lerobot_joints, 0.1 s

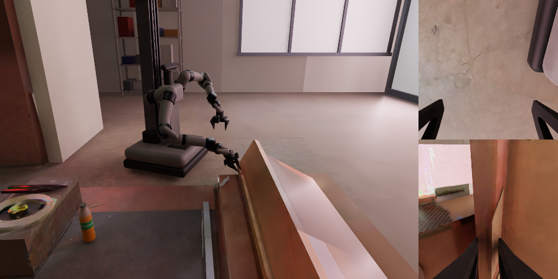R joints -14 40 -27 -97 -51 3 -47, 555 -188 147, 52 19 -83, 78 29 55, 20. L joints -55 74 -74 -141 -6 58 -58, 307 190 275, 0 1 -100, -100 -2 0, 89. Camera 917 -1715 915, -32 88 -34, 94 34 0
{"right_j1.pos": -13.7, "right_j2.pos": 39.7, "right_j3.pos": -26.8, "right_j4.pos": -97.2, "right_j5.pos": -51.1, "right_j6.pos": 2.9, "right_j7.pos": -46.8, "right_grip.pos": 22, "left_j1.pos": -54.6, "left_j2.pos": 74.1, "left_j3.pos": -73.7, "left_j4.pos": -141.1, "left_j5.pos": -5.8, "left_j6.pos": 57.8, "left_j7.pos": -57.7, "left_grip.pos": 99}

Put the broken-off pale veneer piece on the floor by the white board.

{"right_j1.pos": -13.4, "right_j2.pos": 40.0, "right_j3.pos": -26.8, "right_j4.pos": -97.3, "right_j5.pos": -51.0, "right_j6.pos": 2.8, "right_j7.pos": -46.9, "right_grip.pos": 14, "left_j1.pos": -54.6, "left_j2.pos": 74.1, "left_j3.pos": -73.7, "left_j4.pos": -141.1, "left_j5.pos": -5.8, "left_j6.pos": 57.8, "left_j7.pos": -57.7, "left_grip.pos": 100}
